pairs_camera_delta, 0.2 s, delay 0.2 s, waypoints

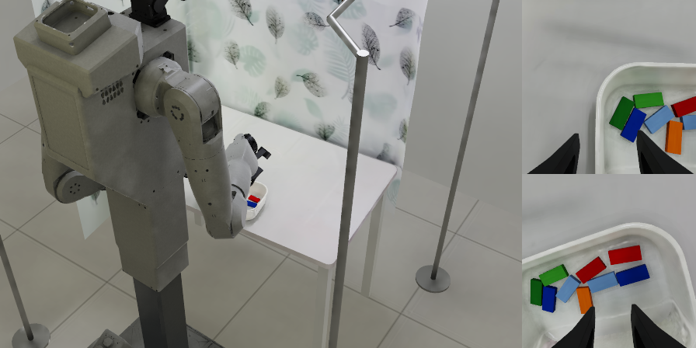R -48 28 2721, 3 58 82, 70 57 -43, 28. L -208 1 2771, 36 24 90, 89 19 -41, 45. Base. Camera 1922, 0 -75 -66

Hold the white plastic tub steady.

R: position x=+4 y=+5 z=+4 rotation rx=+5.7 ry=+5.4 rz=+5.6 grip=-1 | L: position x=+2 y=+5 z=-3 rotation rx=-1.0 ry=+0.4 rz=-0.3 grip=-1 | base forward=+1 left=+0 turn_left=+0.0
